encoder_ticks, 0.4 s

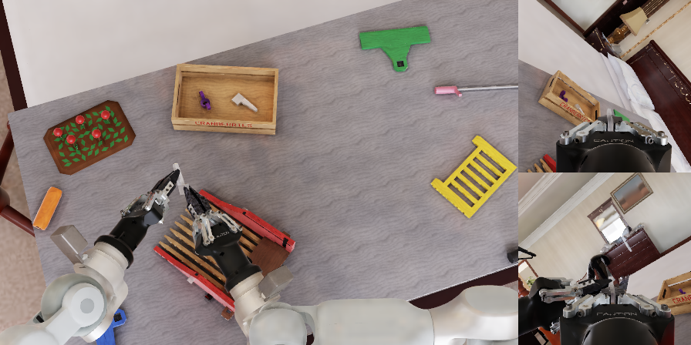R joints -20 58 -48 113 63 29 54, 549 44 298, 95 31 2, 27 -78 -57, 7. L joints -38 -30 84 -111 -138 -8 -3, 584 61 303, 69 -66 -31, -25 -62 75, 8. Camera 164 15 1458, 32 -8 -95, -25 -97 0
1826,2706,1497,3337,2769,2377,2668,7,1615,1703,3008,786,480,1958,2011,8

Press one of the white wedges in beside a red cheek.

1823,2711,1498,3337,2765,2374,2675,0,1614,1704,3008,786,479,1959,2010,21
